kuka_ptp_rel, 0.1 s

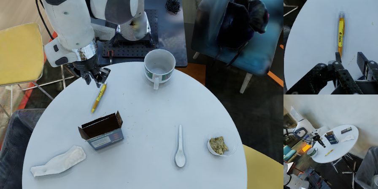R joints -23 -12 8 -136 3 127 0, 463 -122 120, 2 -1 -100, 31 95 0, 33. Camera 814 39 725, -45 0 -89, 0 100 0

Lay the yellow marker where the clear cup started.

PTP_REL {A1 -0.01, A2 -0.08, A3 0.05, A4 -0.10, A5 0.02, A6 0.09, A7 0.02}
